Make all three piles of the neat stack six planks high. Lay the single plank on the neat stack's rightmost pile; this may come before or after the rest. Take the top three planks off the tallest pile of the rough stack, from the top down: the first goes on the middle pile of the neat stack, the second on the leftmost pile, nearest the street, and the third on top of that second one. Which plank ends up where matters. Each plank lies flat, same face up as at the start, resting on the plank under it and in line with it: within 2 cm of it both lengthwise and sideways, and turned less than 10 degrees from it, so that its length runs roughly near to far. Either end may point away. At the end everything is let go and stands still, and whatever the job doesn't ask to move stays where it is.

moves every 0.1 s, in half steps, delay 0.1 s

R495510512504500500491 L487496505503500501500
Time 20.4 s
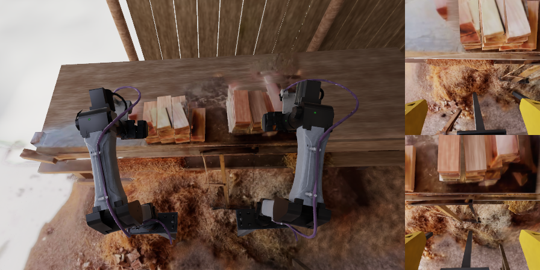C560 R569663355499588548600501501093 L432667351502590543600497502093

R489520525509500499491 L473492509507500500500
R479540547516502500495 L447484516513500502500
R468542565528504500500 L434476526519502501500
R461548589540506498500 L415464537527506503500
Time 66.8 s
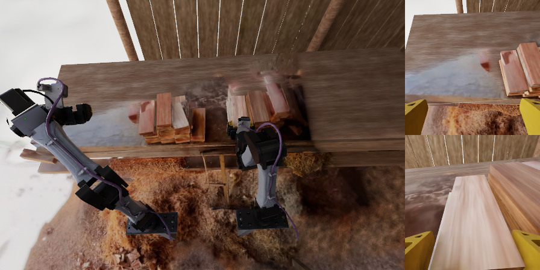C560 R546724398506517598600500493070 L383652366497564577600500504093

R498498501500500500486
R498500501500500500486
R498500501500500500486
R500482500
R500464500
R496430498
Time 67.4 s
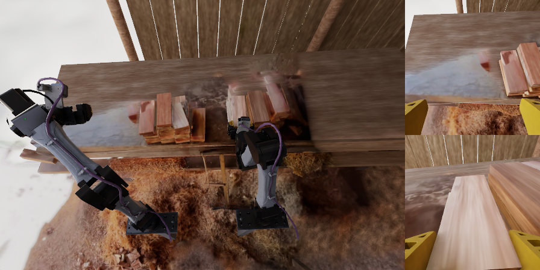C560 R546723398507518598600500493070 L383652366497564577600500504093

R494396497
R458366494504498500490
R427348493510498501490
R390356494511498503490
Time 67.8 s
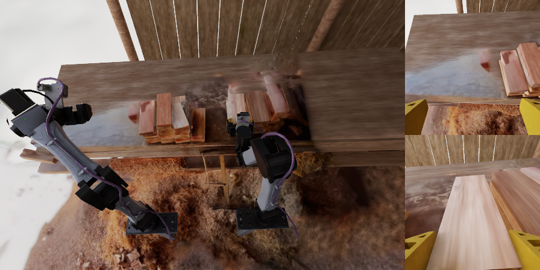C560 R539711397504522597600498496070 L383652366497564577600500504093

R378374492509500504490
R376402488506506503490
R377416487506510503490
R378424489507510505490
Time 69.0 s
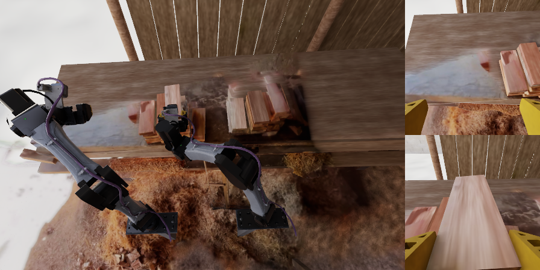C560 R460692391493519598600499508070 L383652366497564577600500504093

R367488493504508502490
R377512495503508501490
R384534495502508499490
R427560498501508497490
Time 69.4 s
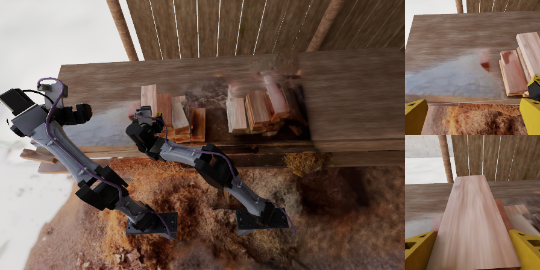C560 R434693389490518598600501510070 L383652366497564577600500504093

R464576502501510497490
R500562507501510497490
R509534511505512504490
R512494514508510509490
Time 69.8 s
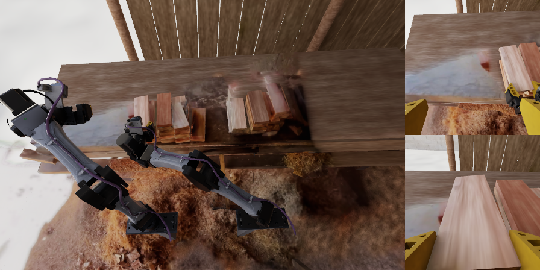C560 R427709387490522597599495511070 L383652366497564577600500504093

R512474514509510511490
R512468514508510514490
R511468512508510514490
R511468512510510513490
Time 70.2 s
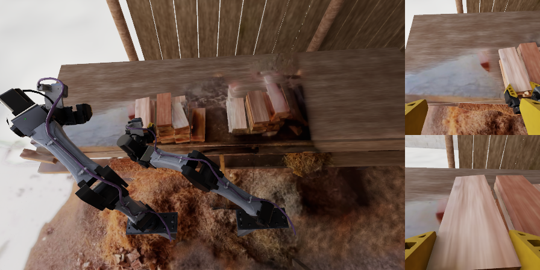C560 R427710387491522597599495511070 L383652366497564577600500504093

R511468512509510511490
R510470513509508511490
R508476509505506509490
R505480509504504507490
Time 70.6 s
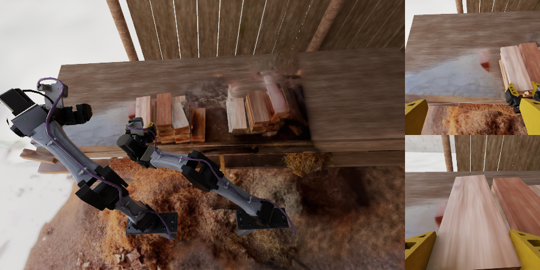C560 R428708387493519598600498507070 L383652366497564577600500504093

R504484507
R501488506
R499492503
R498496501
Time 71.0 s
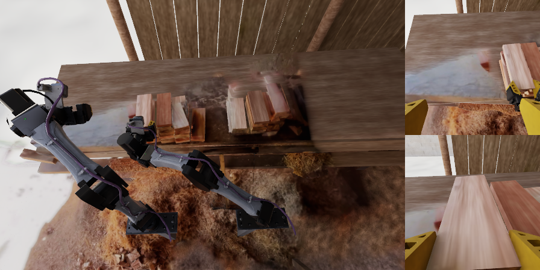C560 R429706389495518598600500506070 L383652366497564577600500504093

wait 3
R498502497
R498504497
R498514497497502499490
R497522495
R497536495496504498490
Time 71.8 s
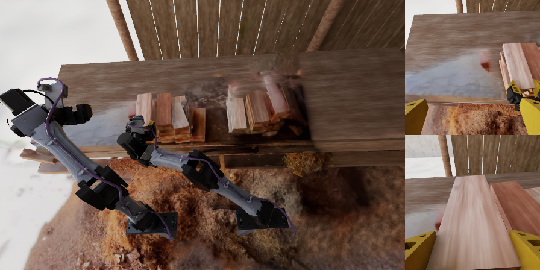C560 R428705389494517598600503505070 L383652366497564577600500504093

R499558494496504493490
R500572493495504491490
R502578492496502489490
R500564493497502490490
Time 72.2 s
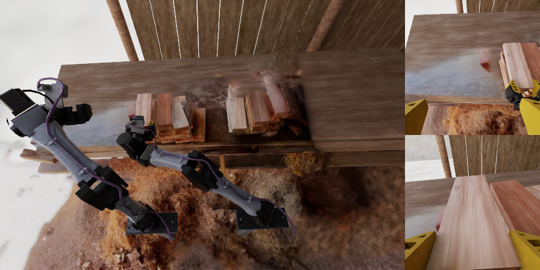C560 R428709389496517598600503503070 L383652366497564577600500504093

R500550493498502492490
R500544493498502492490
R500538493498500492490
R500536493499500494490
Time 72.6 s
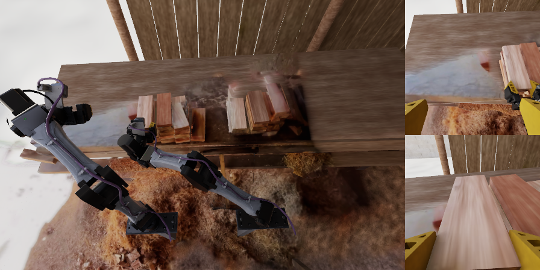C560 R428711389497518598600502503070 L383652366497564577600500504093

R500534493497500495490
R500534493499500494490
R503534494498500492490
R504532495498500492490
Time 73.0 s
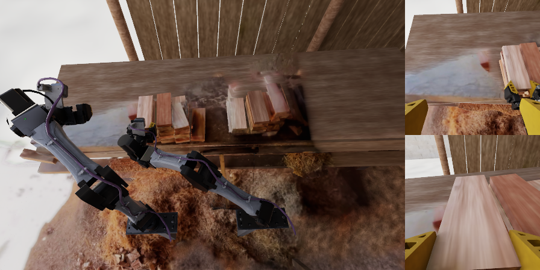C560 R428712389497517598600503503070 L383652366497564577600500504093

R504524495496500493490
R501514497
R501506497
R501506497
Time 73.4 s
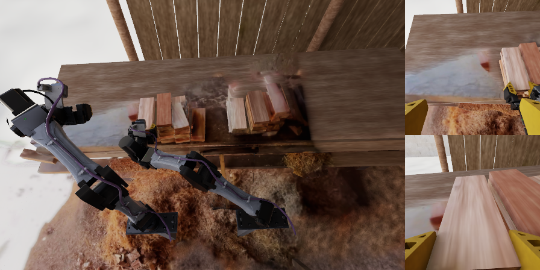C560 R429714389498518598600501502070 L383652366497564577600500504093

R501506497
R501506497
R501506497
R501504497
R501506497
R501504497
R501504497
R501504497
R499504498
R500504500
R500504500
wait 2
R500502500500500500514
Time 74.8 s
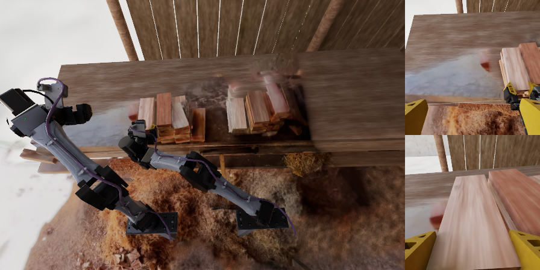C560 R429714389498518598600501502070 L383652366497564577600500504093

R500502500500500500506
hold
R497494502
R497494502
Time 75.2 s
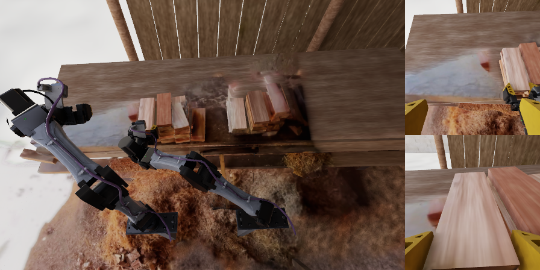C560 R429715389498520598600498502075 L383652366497564577600500504093

R497494502
R497494502
R497480502
R498464501
R498438501
R499412503
R501390502
R506374499
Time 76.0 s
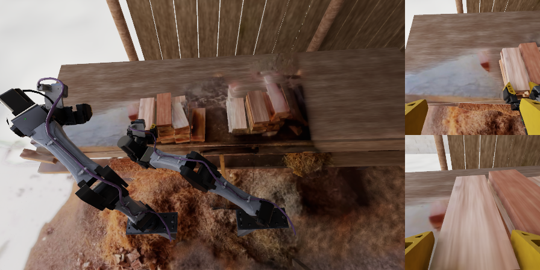C560 R428712389498520598600499502075 L383652366497564577600500504093

R528372500497498502500
R548368503492498502500
R573380507484496504500
R588408509477494504500
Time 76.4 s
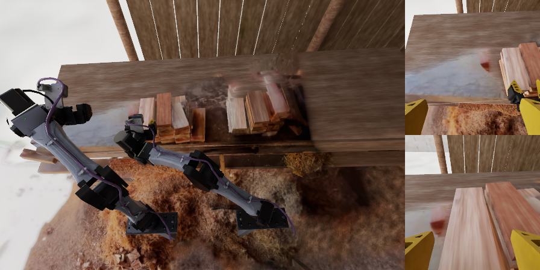C560 R432699388498522598600498502075 L383652366497564577600500504093

R612448519469494502500
R624474523463492500500
R640492519453490499500
R647494515448488502500
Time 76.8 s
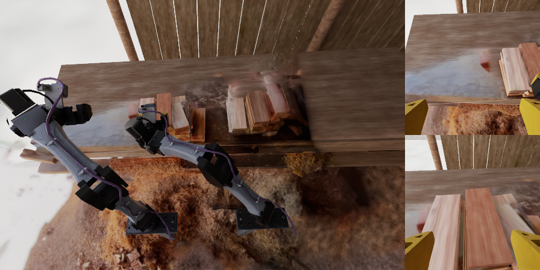C560 R451695392500536593600496502075 L383652366497564577600500504093

R657496509442486503500
R662500506440486504500
R663514499439484503500
R660528493439484503500
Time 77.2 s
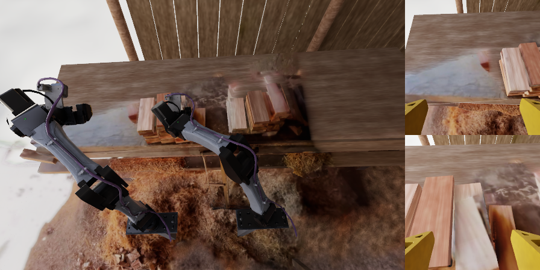C560 R478695399500559581600498502075 L383652366497564577600500504093

R639546485438480501500
R617552479440478500500
R581560472457478502500
R553566467471478503500
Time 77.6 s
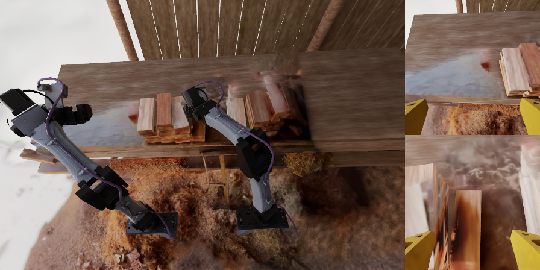C560 R501704402500577563600498503075 L383652366497564577600500504093

R527556466484482504500
R503524482496484509500
R490486499505488513500
R486470504509488511500
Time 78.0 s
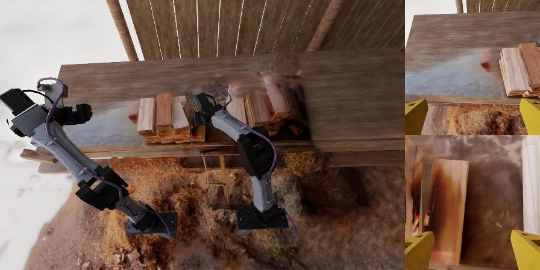C560 R505716398499584555600496507075 L383652366497564577600500504093

R491468501508490509500
R494470497505492509500
R496472493503492510500
R496474493503492510500
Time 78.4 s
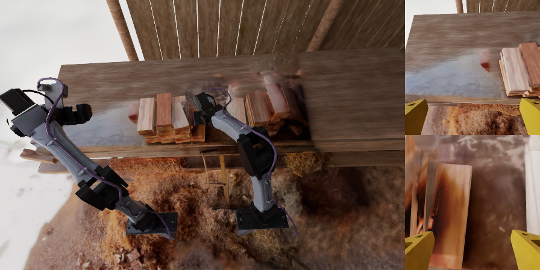C560 R504716398497583556600497509075 L383652366497564577600500504093

R497474495504494507500
R500476500503496505500
R501486502
hold
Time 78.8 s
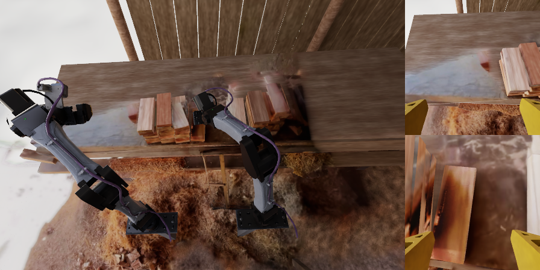C560 R504712398494582557599500511075 L383652366497564577600500504093

hold
hold
hold
R497512502500500500491
R493522504500500500491
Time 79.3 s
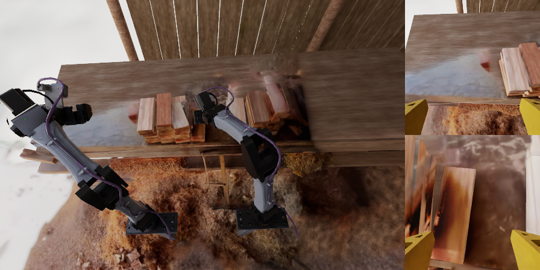C560 R504712398493582557599500511071 L383652366497564577600500504093

R492548509500500500495
R489574513
R489598518
R489616520
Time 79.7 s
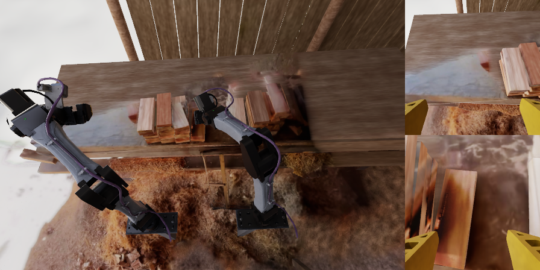C560 R503715400492580559599501512067 L383652366497564577600500504093

R491616517495500496500
R493604516
R494582513
R495570512
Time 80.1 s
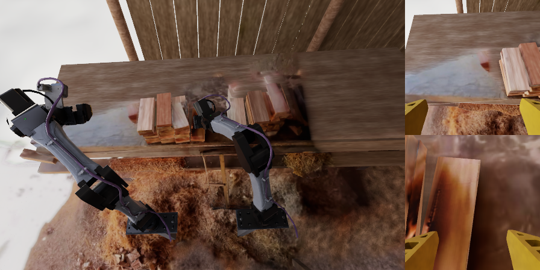C560 R502727402492581559599501512067 L383652366497564577600500504093

R499564505
R503564501494500497500
R511560498493500495500
R519554496493502495500
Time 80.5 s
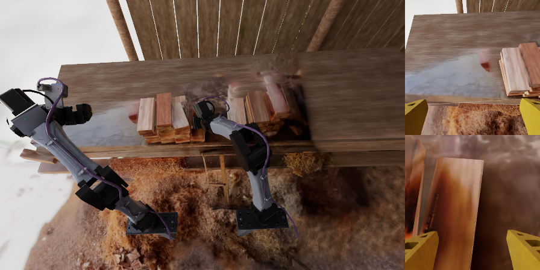C560 R501730403492580560599501512067 L383652366497564577600500504093

R529552495493502495500
R537548492493500495500
R542542492494500497500
R541530495
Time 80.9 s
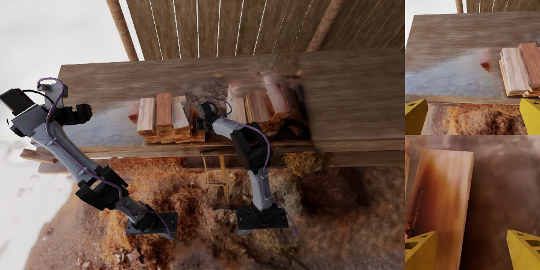C560 R507734402494581558599500511067 L383652366497564577600500504093

R536518498
R539514496
R538514494
R534512492496500493500
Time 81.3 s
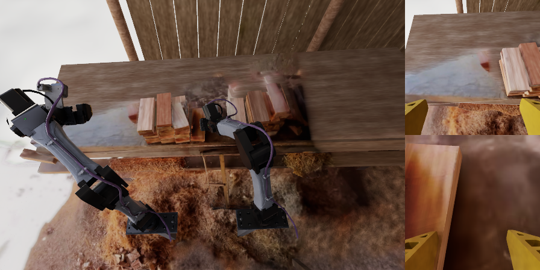C560 R511735403491581559599502511067 L383652366497564577600500504093

R523500492497500495500
R508482493
R500464493
R498456489
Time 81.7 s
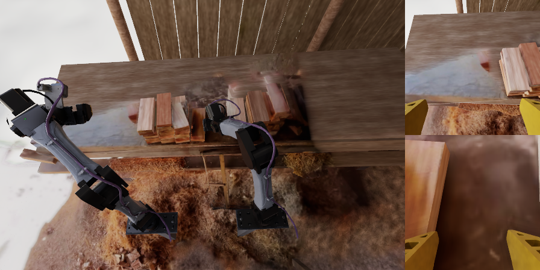C560 R513734403492581559599501511067 L383652366497564577600500504093

R484460477496506498500
R471466466496512498500
R458474455496520498500
R450478448497526499500
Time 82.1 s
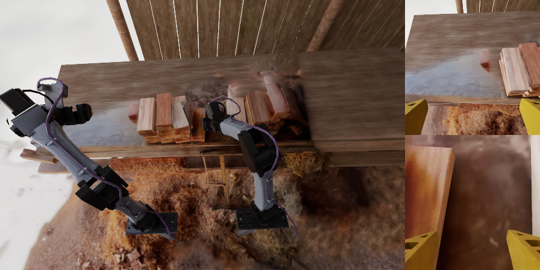C560 R510730398493582557599501510067 L383652366497564577600500504093

R463482456499528498500
R480482470501528497500
R499482487502524496500
R508482498502520496500
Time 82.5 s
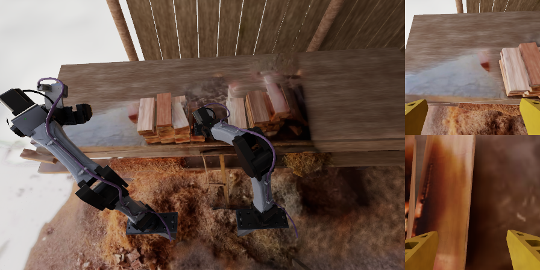C560 R503730392496583556600502504067 L383652366497564577600500504093

R509480504504516495500
R505480504505512497500
R505480504505510497500
R502480503503510498500
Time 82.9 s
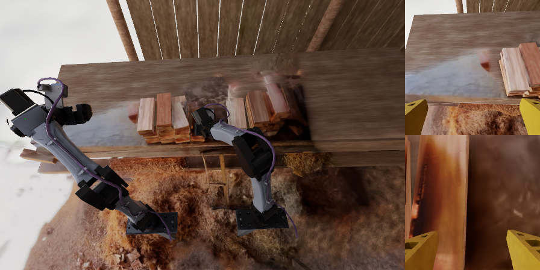C560 R504730392499583556600502500067 L383652366497564577600500504093

R502482503503508498500
R501486502
R503496498
R503502498
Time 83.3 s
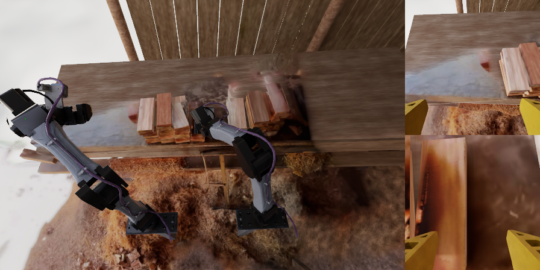C560 R504727392501582558600501497067 L383652366497564577600500504093

R502504499
hold
hold
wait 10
R495504487500500500484
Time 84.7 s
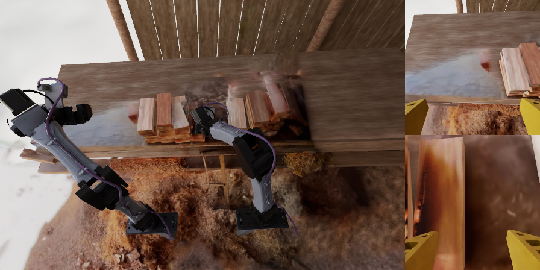C560 R505727392502582558600501496067 L383652366497564577600500504093

R491504473500500500484
R483508445500500500492
R479512422
R480518417
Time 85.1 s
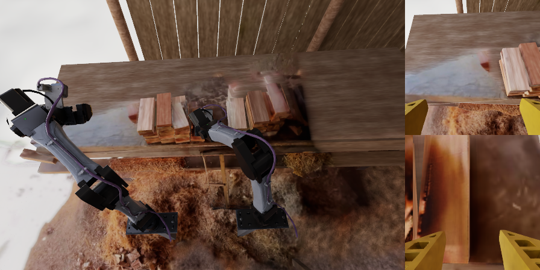C560 R501728386501583556600500499051 L383652366497564577600500504093

R485520426503504501500
R493530448503506501500
R500536468504508502500
R505538488505508501500
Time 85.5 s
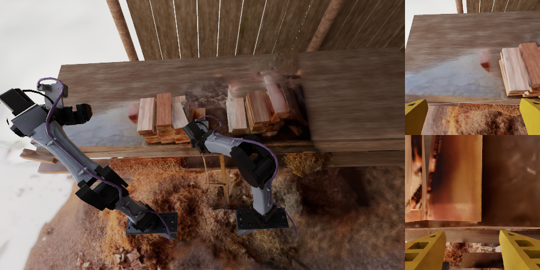C560 R498732375500583556600500500051 L383652366497564577600500504093

R505540497505506501500
R507538508504506500500
R508538514
R520538523500502496500
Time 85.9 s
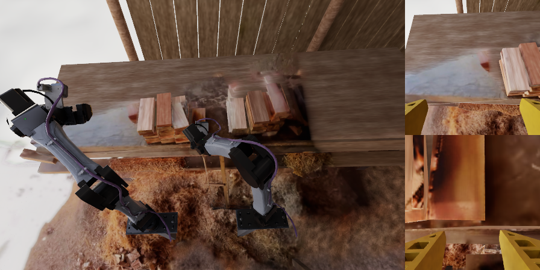C560 R497733376498581558600503499051 L383652366497564577600500504093

R530538531
R539530544499496494500
R544528553498490497500
R542526557498484497500
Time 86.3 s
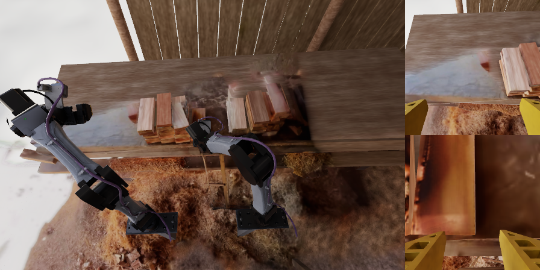C560 R503734382501581559600501497051 L383652366497564577600500504093

R536526558497480499500
R530526557497476499500
R526524554497474499500
R521526545496476500500
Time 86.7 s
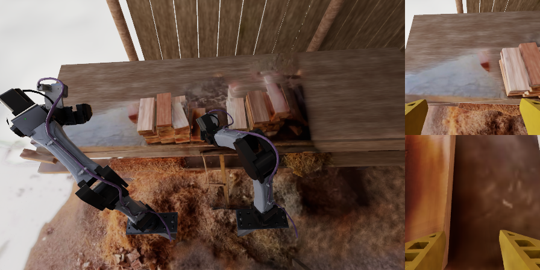C560 R511734391499581559600500502051 L383652366497564577600500504093

R515526538496480500500
R501522525497482502500
R495520515497486502500
R491504505497486502500
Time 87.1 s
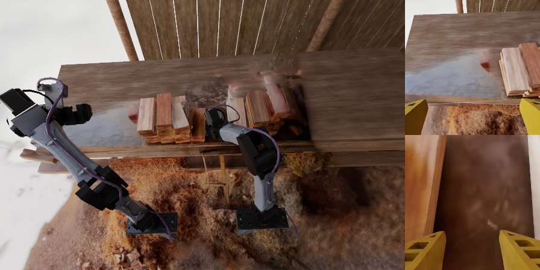C560 R514734395496581559600499508051 L383652366497564577600500504093

R492486502497488502500
R487472510497488502500
R485460513497488502500
R468460532497484502500
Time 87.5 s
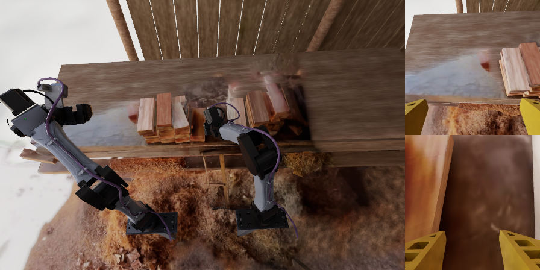C560 R512731397494581559599499511051 L383652366497564577600500504093

R458468543496478500500
R450490549495476499500
R450528542489474497500
R464560518483478494500
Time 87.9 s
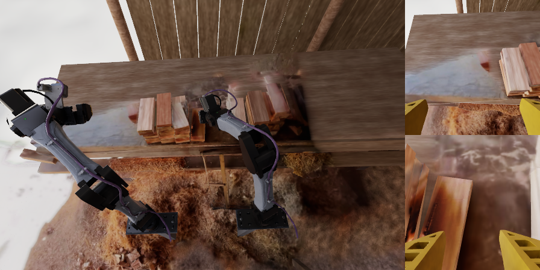C560 R505719408488576564598501518051 L383652366497564577600500504093

R476562502481482495500
R484548493484486496500
R489536493489488497500
R492534493490490499500
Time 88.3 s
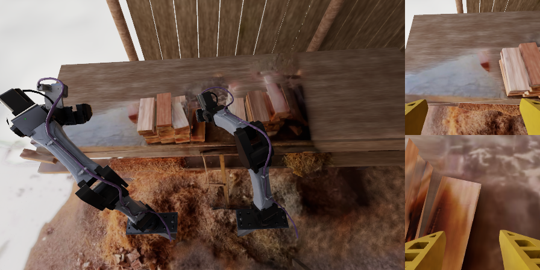C560 R503722409487579560597499523051 L383652366497564577600500504093

R493538492490492499500
R493538492490492499500
R493538492490494499500
R494534494493494500500
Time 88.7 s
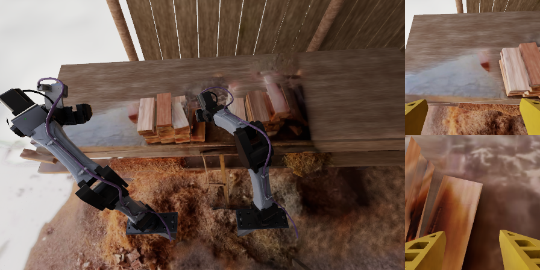C560 R502724409486580558597499524051 L383652366497564577600500504093

R497522495495496499500
R497508499
hold
hold
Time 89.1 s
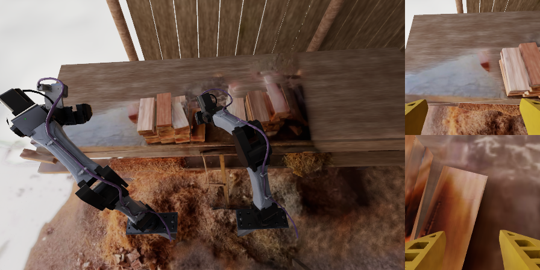C560 R502727408485582556596499526051 L383652366497564577600500504093

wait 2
R501500486496504500500
R499500470490506499500
R499498443480512498500
R497494419473516497500
